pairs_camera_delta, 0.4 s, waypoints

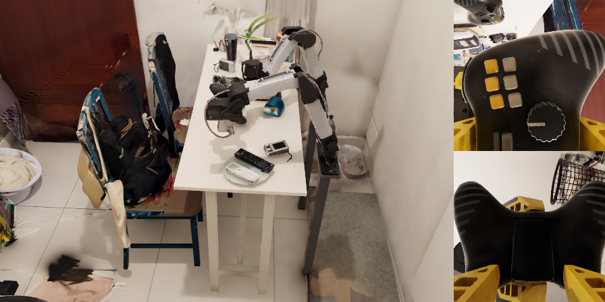R 11 -214 1755, -52 47 -71, -16 77 62, 48. L -14 -186 1721, -22 -29 93, -97 0 -23, 68. Camera 1203, -1 -76 -65

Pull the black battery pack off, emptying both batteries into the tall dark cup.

R: position x=+3 y=+8 z=-6 rotation rx=+0.0 ry=+0.1 rz=+0.0 grip=+1 | L: position x=-1 y=-1 z=-1 rotation rx=-0.1 ry=-0.7 rz=+0.0 grip=-22
